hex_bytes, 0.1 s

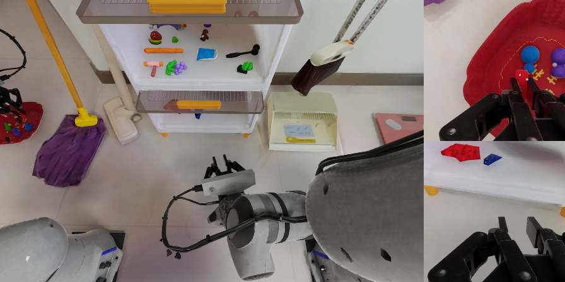R 22 610 222, -20 42 88, 98 0 22, 32. L -804 658 449, 16 97 -17, -72 0 -70, 15. Camera 711, -1 90 43, 100 1 0

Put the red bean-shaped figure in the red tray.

800800800800800800A257DE806841800800800FEC
